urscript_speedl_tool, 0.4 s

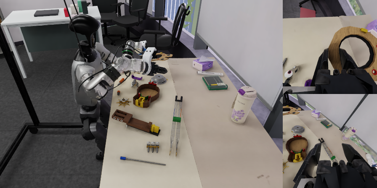R 91 472 831, 72 44 54, 68 -29 -67, 56. L 45 653 1341, 41 71 57, 91 -29 -29, 27. Camera 768, 0 59 81, 100 0 0

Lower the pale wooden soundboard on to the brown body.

speedl(in_tool([-0.019, -0.117, -0.021, 0.26, -0.17, -0.30]), a=5) # right
rq_move(79) # right
speedl(in_tool([-0.021, 0.033, -0.023, -0.15, -0.05, 0.21]), a=5) # left
rq_move(205) # left
